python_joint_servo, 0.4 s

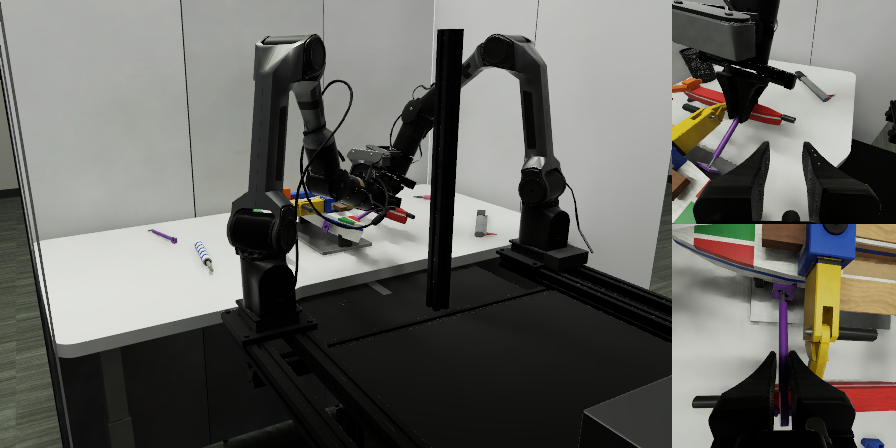R joints 19 104 -58 31 39 -99, 313 -120 92, 11 40 -91, 99 6 14, 8. L joints -54 105 -31 12 -47 -2, 208 -65 122, 37 -84 -39, -92 -40 0, 27. Camera -816 626 453, 84 -46 -29, -49 -87 -1
right.servo_j([0.337, 1.808, -1.006, 0.538, 0.685, -1.725])
right.gripper.move(0.008)
left.servo_j([-0.946, 1.838, -0.549, 0.209, -0.823, -0.039])
left.gripper.move(0.027)

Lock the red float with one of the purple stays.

right.servo_j([0.267, 1.830, -0.951, 0.745, 0.673, -1.976])
right.gripper.move(0.000)
left.gripper.move(0.028)
